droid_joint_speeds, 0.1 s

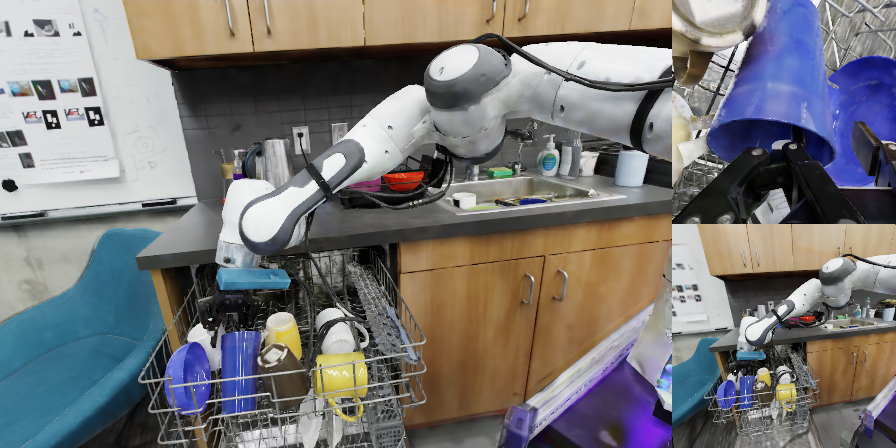R joints 5 73 45 -76 -35 140 44, 559 511 -127, -9 35 -93, -5 93 35, 40. Camera -67 573 306, 83 -47 -32, -51 -86 -7

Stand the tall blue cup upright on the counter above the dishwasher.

[0.03, 0.02, -0.01, 0.04, -0.02, 0.00, 0.02, 0.55]
